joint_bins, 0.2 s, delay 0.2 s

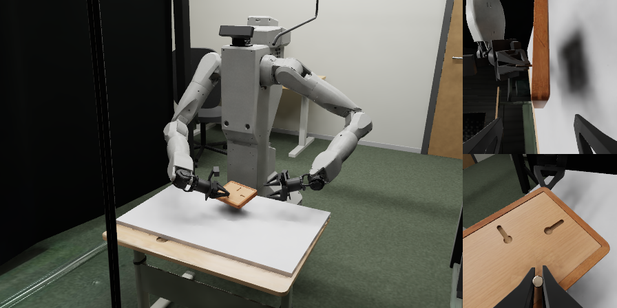R joints -40 -12 56 61 -16 -2 86, 507 137 94, -56 73 -39, 82 54 -17, 7. L joints -25 56 -4 -101 -48 -50 -7, 421 294 109, 40 -88 -24, -27 14 -95, 64. Camera 1937 908 871, -83 -44 -34, -46 89 0

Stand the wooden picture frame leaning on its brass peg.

128 128 128 128 128 128 128 0 132 125 124 128 125 130 128 185
